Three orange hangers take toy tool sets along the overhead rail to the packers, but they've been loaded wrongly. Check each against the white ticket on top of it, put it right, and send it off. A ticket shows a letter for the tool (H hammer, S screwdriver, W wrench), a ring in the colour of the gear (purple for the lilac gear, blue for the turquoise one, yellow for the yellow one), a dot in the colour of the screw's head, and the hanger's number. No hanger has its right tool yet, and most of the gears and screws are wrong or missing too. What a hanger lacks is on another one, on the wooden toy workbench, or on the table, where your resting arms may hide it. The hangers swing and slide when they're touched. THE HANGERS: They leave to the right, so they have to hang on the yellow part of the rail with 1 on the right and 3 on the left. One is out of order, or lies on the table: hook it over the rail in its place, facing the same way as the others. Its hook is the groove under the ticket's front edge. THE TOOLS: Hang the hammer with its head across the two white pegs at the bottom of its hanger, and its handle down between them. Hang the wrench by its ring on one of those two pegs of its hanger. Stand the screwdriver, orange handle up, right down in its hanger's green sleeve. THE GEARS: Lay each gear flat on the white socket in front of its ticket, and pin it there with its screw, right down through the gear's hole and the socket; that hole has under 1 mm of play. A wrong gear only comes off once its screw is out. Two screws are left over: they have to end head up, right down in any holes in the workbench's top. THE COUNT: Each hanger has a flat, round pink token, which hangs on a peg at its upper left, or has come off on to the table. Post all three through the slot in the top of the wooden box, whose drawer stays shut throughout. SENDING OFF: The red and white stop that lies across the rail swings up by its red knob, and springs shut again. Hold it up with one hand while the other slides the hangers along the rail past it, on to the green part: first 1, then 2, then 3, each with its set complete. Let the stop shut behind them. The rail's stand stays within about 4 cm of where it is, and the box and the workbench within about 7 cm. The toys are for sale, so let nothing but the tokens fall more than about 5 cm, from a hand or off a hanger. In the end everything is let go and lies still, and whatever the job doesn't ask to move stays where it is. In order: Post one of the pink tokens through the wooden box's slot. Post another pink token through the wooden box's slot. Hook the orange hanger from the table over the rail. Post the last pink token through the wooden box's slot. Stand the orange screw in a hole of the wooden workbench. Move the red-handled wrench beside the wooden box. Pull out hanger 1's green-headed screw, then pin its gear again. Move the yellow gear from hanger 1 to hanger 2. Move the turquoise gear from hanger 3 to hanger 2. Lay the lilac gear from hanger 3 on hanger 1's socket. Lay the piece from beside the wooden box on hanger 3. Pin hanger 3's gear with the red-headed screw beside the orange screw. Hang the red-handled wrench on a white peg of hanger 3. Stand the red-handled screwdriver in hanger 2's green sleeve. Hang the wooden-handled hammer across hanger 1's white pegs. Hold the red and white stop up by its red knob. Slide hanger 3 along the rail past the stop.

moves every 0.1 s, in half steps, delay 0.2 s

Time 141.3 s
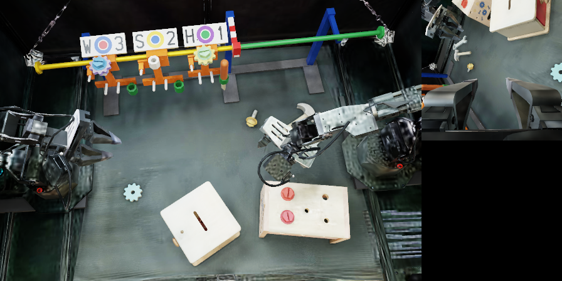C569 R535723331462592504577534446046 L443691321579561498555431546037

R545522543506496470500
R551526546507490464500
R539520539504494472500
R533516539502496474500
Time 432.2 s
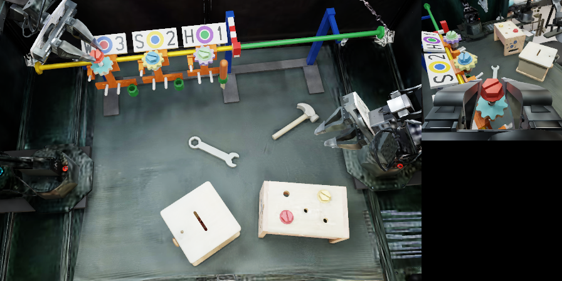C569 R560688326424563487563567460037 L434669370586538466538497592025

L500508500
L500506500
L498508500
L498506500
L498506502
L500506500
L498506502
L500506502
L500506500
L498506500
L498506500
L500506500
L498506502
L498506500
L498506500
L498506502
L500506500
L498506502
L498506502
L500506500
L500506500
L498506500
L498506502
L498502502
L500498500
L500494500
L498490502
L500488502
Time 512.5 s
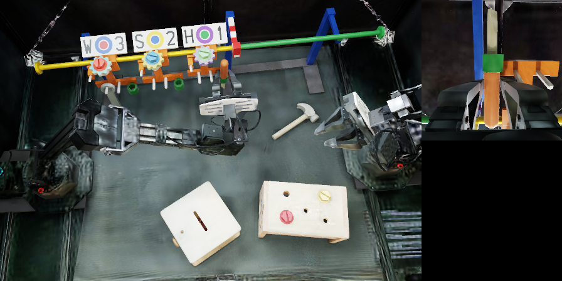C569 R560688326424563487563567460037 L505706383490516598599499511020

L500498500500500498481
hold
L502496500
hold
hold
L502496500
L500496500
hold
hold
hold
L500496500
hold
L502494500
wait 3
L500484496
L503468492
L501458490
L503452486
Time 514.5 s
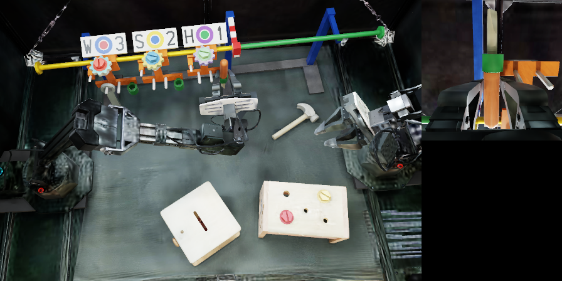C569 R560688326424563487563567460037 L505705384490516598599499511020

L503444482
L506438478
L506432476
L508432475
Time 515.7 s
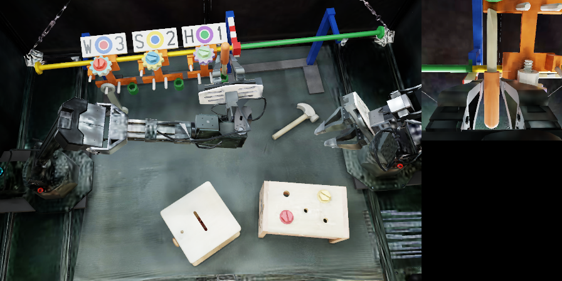C569 R560688326424563487563567460037 L506684380489515598599498512020

L503496492
L503494492
L503496492
L505496492
L503496492
L503496490
L503494492
L503496492
L503496492
L503498492
L503496492
L503496492
L503496492
L502498494
L502498496
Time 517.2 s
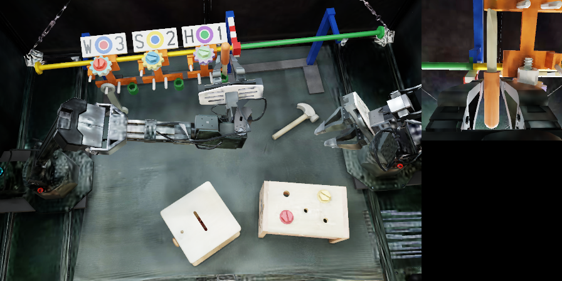C569 R560688326424563487563567460037 L506683379489516598599498511020

hold
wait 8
L495478482502500502490
L491454461504502502490
L474458442506504500490
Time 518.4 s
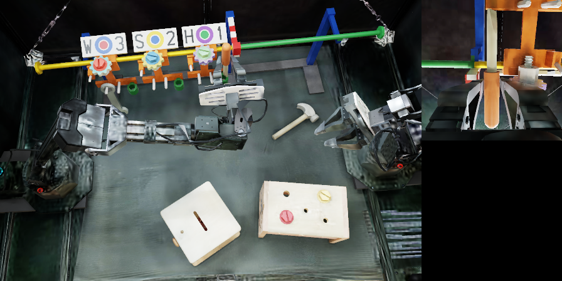C569 R560688326424563487563567460037 L506682378489516598599499511019

L459472433510504501490
L449490434510504503490
L435504459510502505490
L423508482512498505490
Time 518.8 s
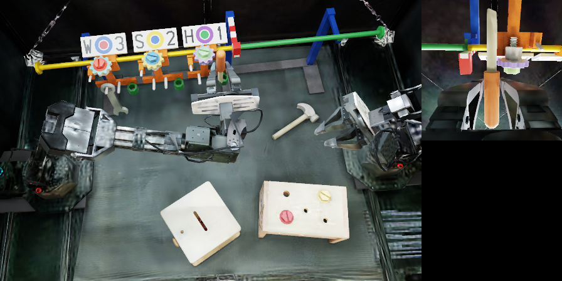C569 R560688326424563487563567460037 L501676367492512599600499508019

L414512498512496507490
L440508501510496507490
L447504510510498505490
L448502518512500503490
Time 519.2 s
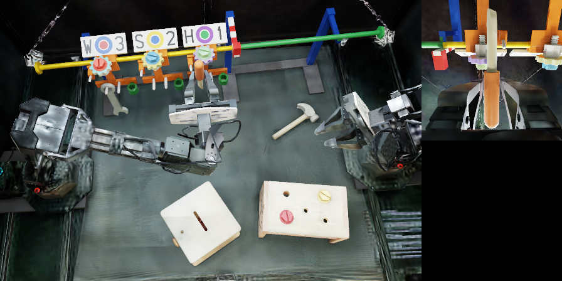C569 R560688326424563487563567460037 L488677365490506599600500510019

L446502522512500503490
L452504522510500505490
L468504520506498502490
L478514522506498502490
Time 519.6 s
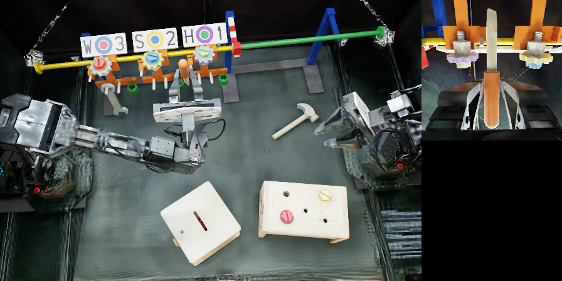C569 R560688326424563487563567460037 L480675366491501600600500509019

L486522523506498502490
L486524525506498504490
L486522523506498502490
L488522521
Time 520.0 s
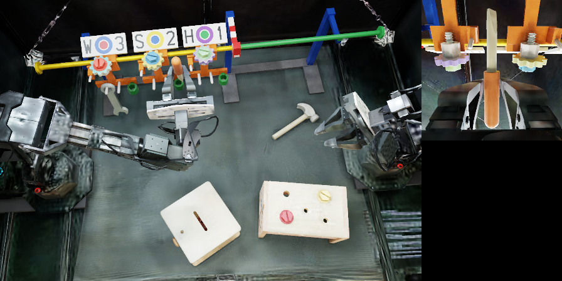C569 R560688326424563487563567460037 L477677369491498600600500509019

L488520521
L488520521504498502490
L489520519506498502490
L491516513
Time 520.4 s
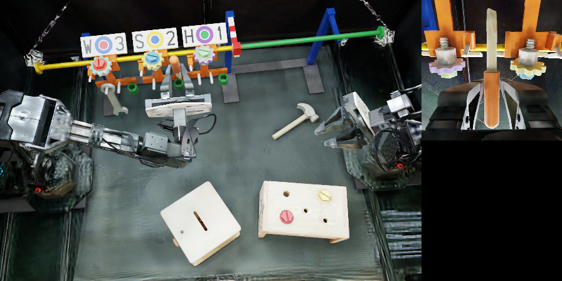C569 R560688326424563487563567460037 L476678371491497600600499509019

L493514512
L495512508
L495512508
L496512506
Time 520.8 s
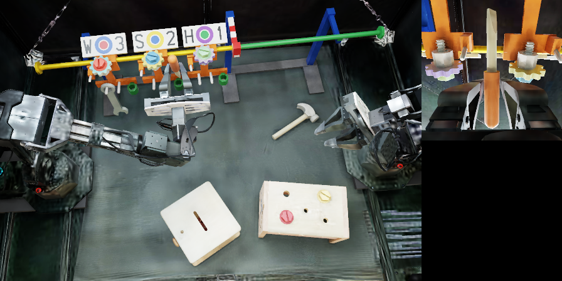C569 R560688326424563487563567460037 L475679372491495599600498509019

L498512506
L498512506
L498510506
L498510506
L498512506
L498510506
L500510504
L500512504
L500510502
L500510502
L500510502
L500510502
L500510502
L500510502
L500510502
L500510502
L500510502
L500510502
L500508502
L500508502
L500514504500498504490
L502522504498496506490
L500524504498496506490
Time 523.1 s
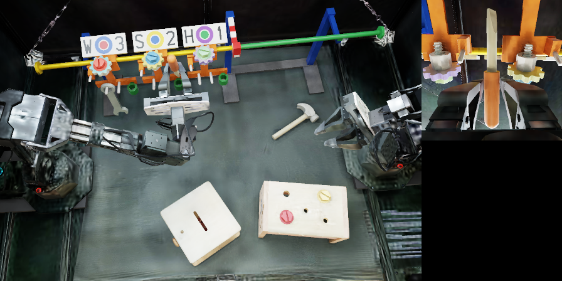C569 R560688326424563487563567460037 L475680372491495599600499509020

L500524502
L500524502
L500526502498496504490
L500522502498496506490
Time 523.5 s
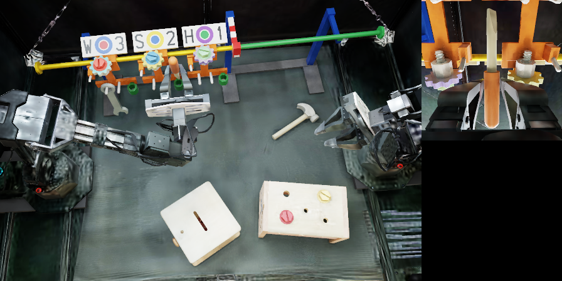C569 R560688326424563487563567460037 L475682373490496599599500510020

L498516504
L498508504
L500508502
L500508502
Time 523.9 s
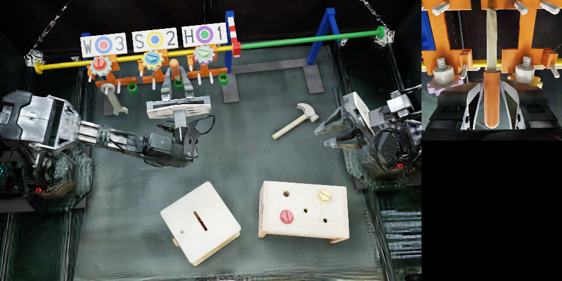C569 R560688326424563487563567460037 L475684373489497599599502511020

L500506500
L500506500
L498506502
L500506500
L500506502
L500504502
L500506502
L500504502
L500504502
L500506502
L500506500
L500506502
L500504502
L500506502
L500506500
L500506502
L500506502
L500504500
L500508502
L500504502
L500504502
L500510502
L500516502
L500518502
L500522502
L498522504
L498524502
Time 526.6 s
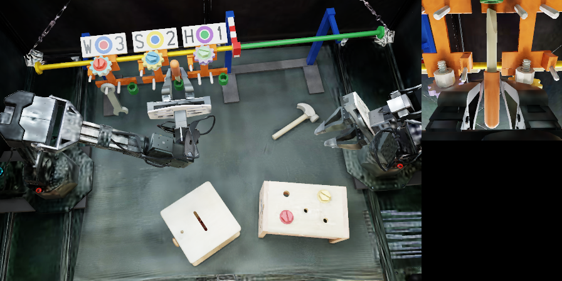C569 R560688326424563487563567460037 L475686373489497599599501511020

L498518502
L500514502
L498512502
L498508502
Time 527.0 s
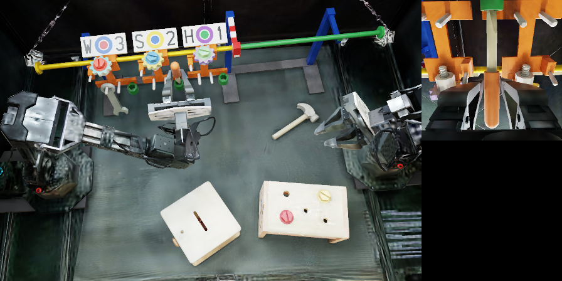C569 R560688326424563487563567460037 L475688373488496599599502512020

L498510502
L498512502
L498508502
L500510502
L498508502
L498508502
L500508502
L500508502
L498508502
L500508502
L498508502
L498508502
L498508502
L498508502
L498508502
L498508502
L498508502
L500508502
L498510502
L498510502
L498508502
L497508510488500501490
L497510518476500498490
L494510526468500498490
L494506528464498493490
L496514522468500494490
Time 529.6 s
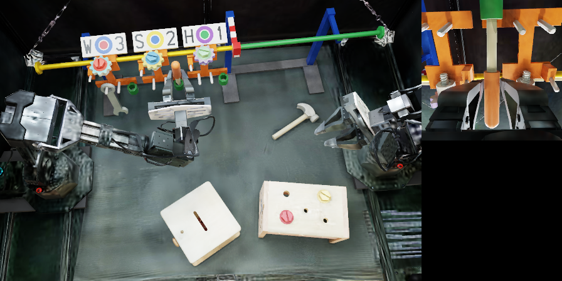C569 R560688326424563487563567460037 L475690375489507599599503511020

L499520518474500494490
L499530510484500497490
L500534506492498497490
L500538502
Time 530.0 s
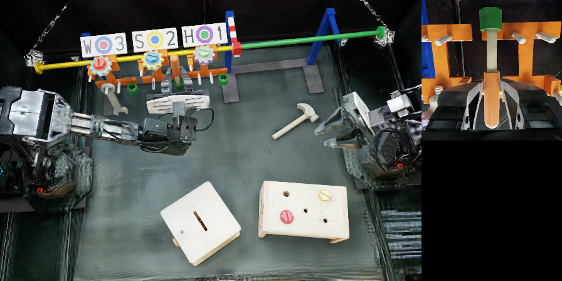C569 R560688326424563487563567460037 L475694378489522597599502510020

L500542500
L498540502
L498528502
L498524502
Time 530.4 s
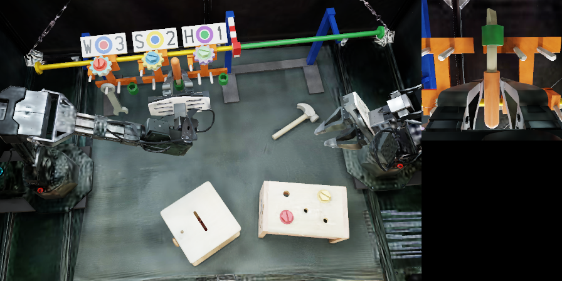C569 R560688326424563487563567460037 L475699378489524597599501511020

L498526500
L498528500
L498526502
L498526502
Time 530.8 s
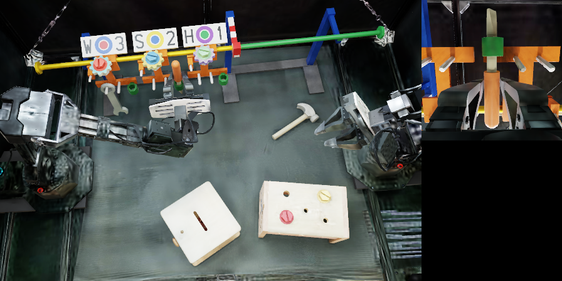C569 R560688326424563487563567460037 L475701378489524597599501511020

L498522502
L498518502
L498512502
L498510502
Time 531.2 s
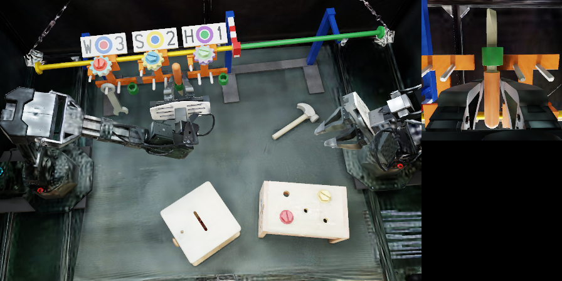C569 R560688326424563487563567460037 L475704378489524596599501511020

L498508502
L498510502
L496510502
L498510502
L498510502
L498508502
L498508502
L498508502
L496508502
L498508502
L498508502
L498508502
L498508502
L498508502
L498510502
L498508502
L496508502
L498510502
L498508502
L498508502
L498508502
L498510502
L498508502500500502514
L496506502500500502510
L498506502500500502507
L498504502
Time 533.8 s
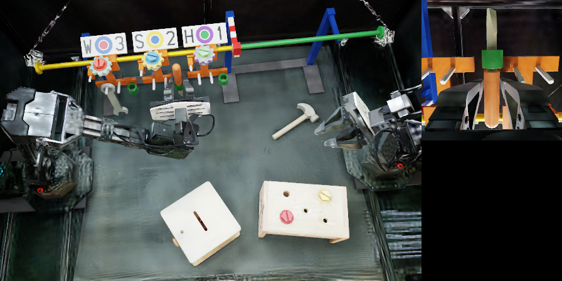C569 R560688326424563487563567460037 L475704378489524596599501511029

L498504502
L498504502
L498504502
L498504502
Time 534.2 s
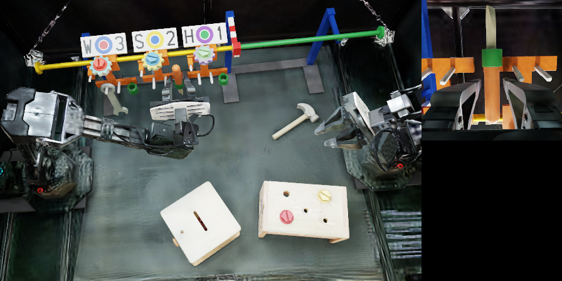C569 R560688326424563487563567460037 L474705379489524596599502511029

L498504502
L498504502
L498504500
hold
L498504502
L498504502
L498504500
L498504500
L498504502
L498504500
hold
hold
L498504502
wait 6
R491520507499506486500 L502496476
R483538517498512472500 L506488450
R490554531495520465500 L508488448
R499560542492524467500 L513488457
R504540530494516479500 L512490479
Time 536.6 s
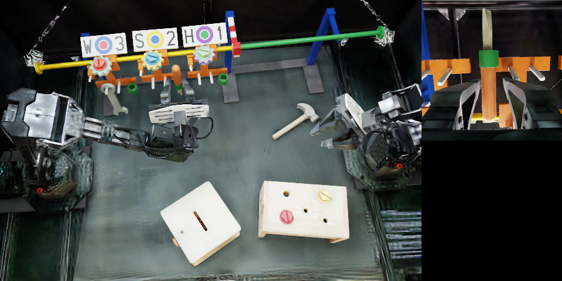C569 R558695328432573490568558455037 L474704374487523596599503512029

R514544529494516479500 L510486475496502494500
R524558532492516473500 L509486467493502491500
R522552528494514477500 L509484467495504492500
R526552532492518475500 L501480466485506483500
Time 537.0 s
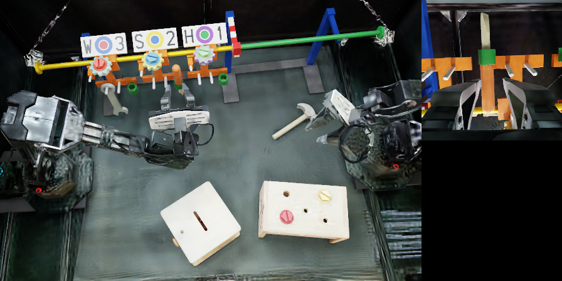C569 R560702334441581494570547446037 L474705371487525596599503513029

R532560532490518473500 L493478461474506476500
R528550528492514477500 L494482467478506478500
R530552530490516477500 L490486469476506478500
R536558531488518473500 L486488467472506476500
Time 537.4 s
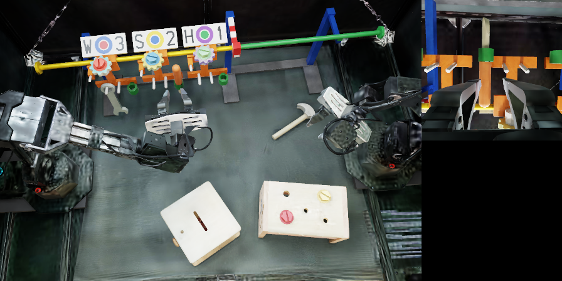C569 R564710341452588497568535436037 L473703366491536593599495511029

R532550526490516477500 L490488471478506478500
R534552529490516477500 L488488469478506476500
R540558533488516475500 L487490465472506474500
R536550529488514479500 L490488469476504478500
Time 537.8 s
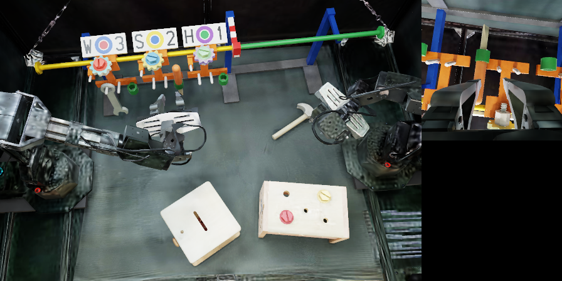C569 R568718346463593496566523428037 L470702362497549587598486511029

R540550527486516479500 L489488465476506476500
R544554527484518477500 L485490461472506474500
R538544523486516479500 L489490465476506478500
R514552521489512485500 L489490465476506478500
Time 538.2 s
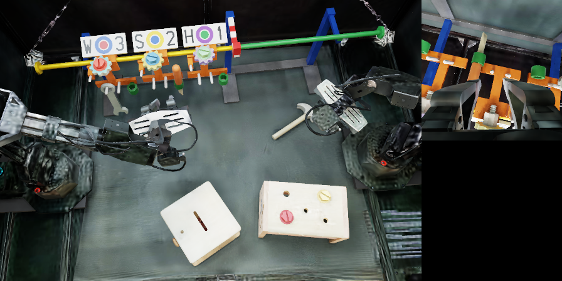C569 R574727353475596493560510420037 L466701358506562578596474513029

R494562522491508487500 L485490461472506476500
R491556519493506491500 L489490465478506478500
R497532508494502496500 L487490463474506476500
R502512502 L483492457468506474500
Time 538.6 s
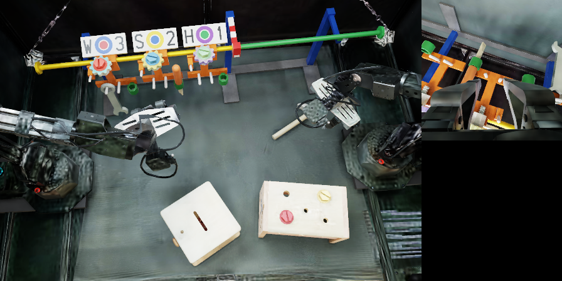C569 R574736358482598489554501416037 L463699353515571569592465516029

L478490452464506469500
R504500496 L478488450464506467500
R502500496 L480488450462504467500
R502500496 L480488452462504467500
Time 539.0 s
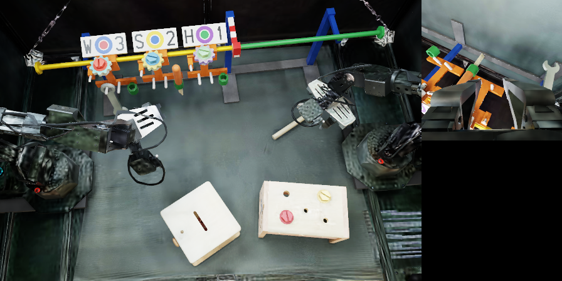C569 R574737358482598489554500416037 L459698346529579554586454521029

R504500496 L480488452462504467500
R504500496 L480488452462504467500
R502500496 L480488450462504467500
R504500496 L478488450462504467500
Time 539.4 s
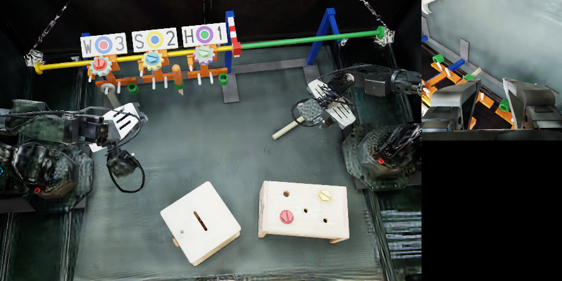C569 R574737358482598489554500416037 L454696338546582535577444531029

R504500496 L480488450464504467500
R504500496 L480488450464504469500
R504502496 L482490452466504471500
R504500496 L483490459470502476500
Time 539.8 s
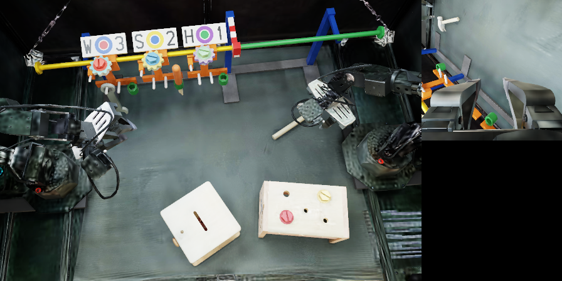C569 R574737358482598489554500416037 L449694331562576518565437542029

R504500496 L489492465473502480500
R504500496 L496494476483502487500
R502500496 L499496482487502489500
R502500496 L500494480489502489500
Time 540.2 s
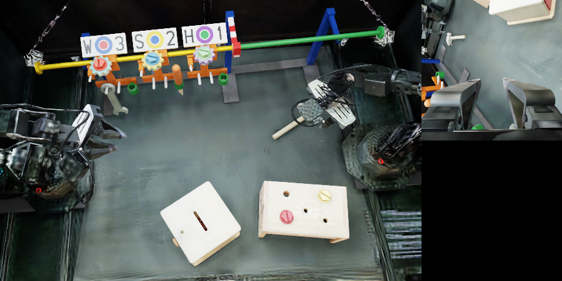C569 R574737358482598489554500416037 L445692325571570507557436551029

R504500496 L497496482487502489500
R504500496 L498496480487502489500
R504500496 L498494480487502489500
L500494480487502489500
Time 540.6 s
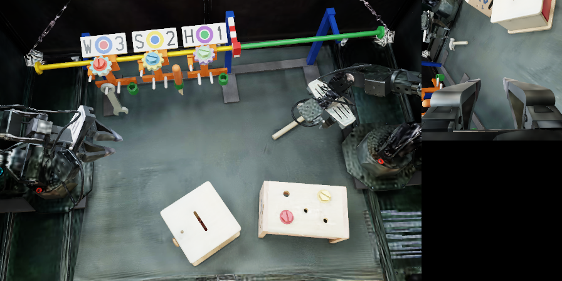C569 R574737358482598489554500416037 L443692323576565502554435554029

R504500496 L501496484488502493500
R504500496 L505496488494502498500
L507498492
R504500496 L508498495
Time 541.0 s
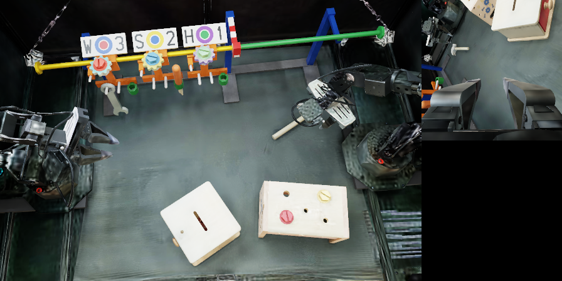C569 R574737358482598489554500416037 L442691321579562499551436557029

R504500496 L509498493
R502500494 L509498493
R502500496 L509496493
R504500496 L509498493
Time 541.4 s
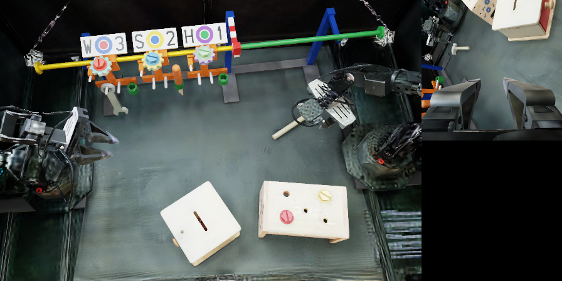C569 R574737359482598489554500416037 L442691321579562499551436557029

R502500496 L509496493
R502500496 L507496492
R502500496 L509496493
R502500496 L509496491
R502500496 L509496493
R504500494 L509496493
R502500496 L509498493
R502500496 L509498493
R502500496 L509496493
R502500496 L509498493
R502500496 L509496493
R504500496 L509498493
R504500496 L509498493
R504500496 L509496493
R504502496 L509498493
R502500496 L509496493
R502500496 L509498493
R504500496 L507498492
R502500496 L507498492
R502500496 L506496494
R504502494 L506496494
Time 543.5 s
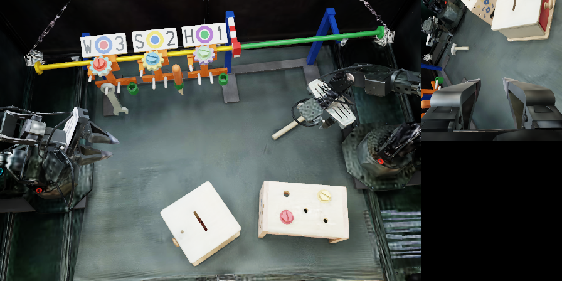C569 R574737359482598489554500416037 L442691321579562499551436557029

R502500496 L508496495
R502500496 L506496496
R502500496 L506496496
R484510505 L506496494
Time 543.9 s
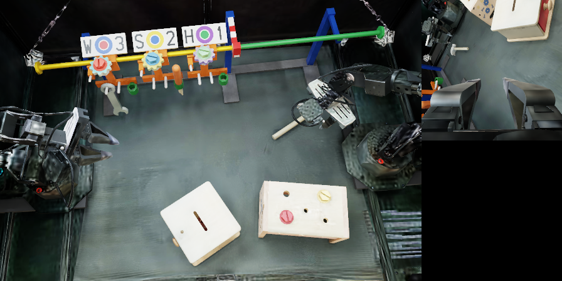C569 R574737359482598489554500416037 L442692321579562499551436557029

R467520514 L506498496
R450522522 L506496496
R446520522502496502500 L506498494
R459510517 L506496496
R469512512 L506496494
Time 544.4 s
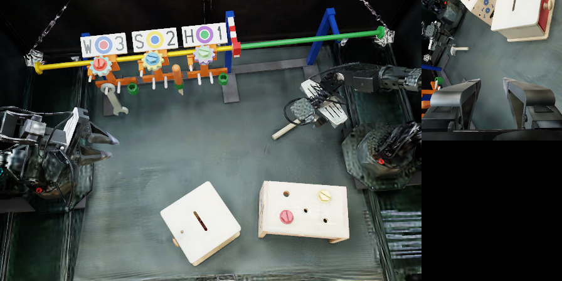C569 R568742361484598487554498416037 L442691321579562499551436557029

R473514510 L508496495
R473514510 L506496494
R478506504 L506496494
R484506503 L506496494
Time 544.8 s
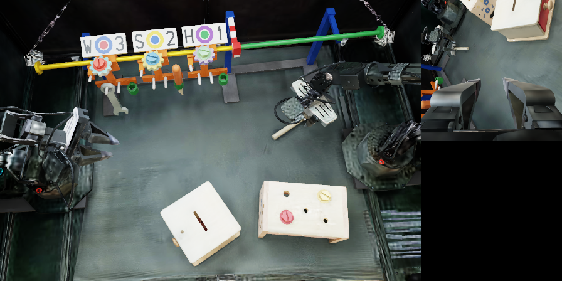C569 R564746363484598488554498416037 L442692321579562499551436557029

R490508499 L506496494
R490510499 L506496494
R492510497 L506498494
R494512496 L506496494
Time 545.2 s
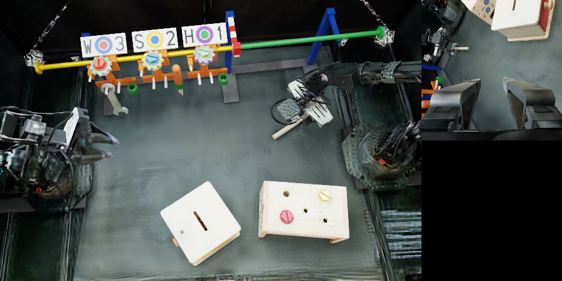C569 R563748364483598488554499416037 L442691321579562499551436557029

R498510496 L506496494
R500506494 L506496494
R503502492 L506496494
R503500492 L506496496
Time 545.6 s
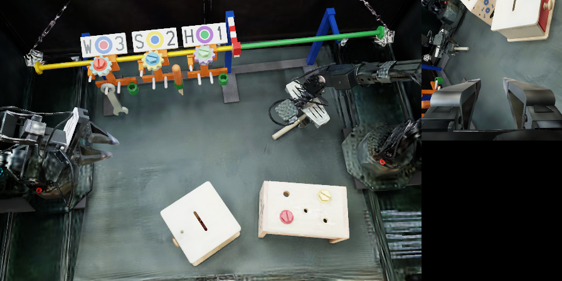C569 R561750365482598489554500416037 L442692321579562499551436557029

R505502492 L506496496
R503500492 L506496494
R503500490 L506496496
R503498492 L506496496
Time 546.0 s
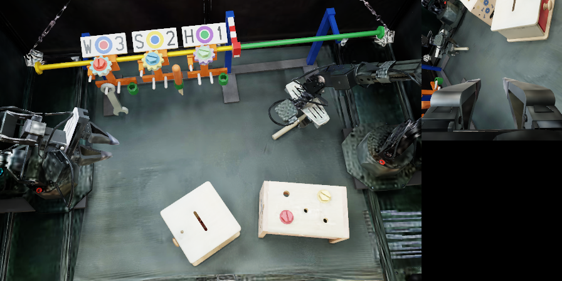C569 R561750365482598489554500416037 L442692321579562499551436557029

R505500492 L506498496
R505500490 L506496496
R505500492 L506496496
R505500492 L506496496
R505500492 L506496496
R505500492 L506496496
R505500492 L506494496
R505498492 L506496496
R505500492 L506496496
R502498494 L506496496
R503498492 L508496497
R505500492 L506496496
R502498494 L506496496
R505500492 L506496496
R503498492 L506496496
R503498492 L506496494
R505500492 L506496494
R505500492 L506496496
R505500492500498498462 L506496496
R503498492500498500463 L506496496
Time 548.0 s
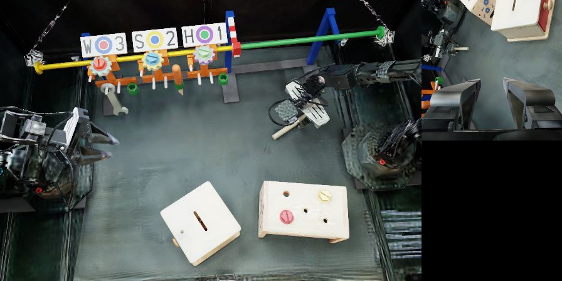C569 R561750364482598489554500416037 L442692321579562499551436557029

R505500492500496500476 L506496496
R505500492500498500486 L508498497
R505498492500498500486 L506496496
R503498492500498500486 L506498494
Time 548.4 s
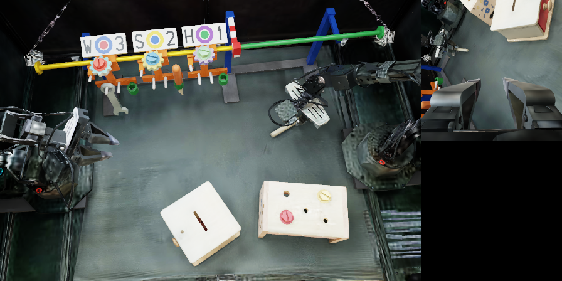C569 R561750364482598489554500416015 L442692321579562499551436557029

R503498492 L506498496
R502498494 L506496496
R505498492 L506496496
R503498492 L506496496
R502498494 L506496496
R505500492 L506496496
R503498492 L506496496
R503498492 L506496496
R503498492 L506496496
R503498492 L506496496
R504498494 L506496496
R503498492 L506496496
R503498492 L508496497
R504498494 L506496496
R502498494 L506496496
R502498494 L506496496
R504498494 L506496496
R503498492 L506496494
R502498494 L506496494
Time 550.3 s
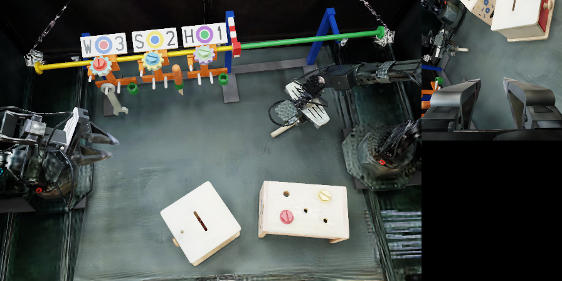C569 R561750364482598489554500416015 L442692321579562499551436557029

R504498494 L506496494
R503498492 L506496494
R503498492 L506498494
R504498494 L506496494
R502498494 L506496494
R502498494 L506496494
R505480492 L506496494
R502460494 L506496494
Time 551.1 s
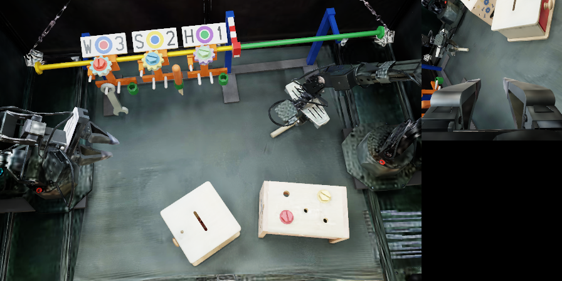C569 R561750364482598489554500416015 L442692321579562499551436557029

R500442494 L506496496
R494432500504496500490 L506496496
R476434504512484495490 L506496496
R460436505521472490490 L506496496
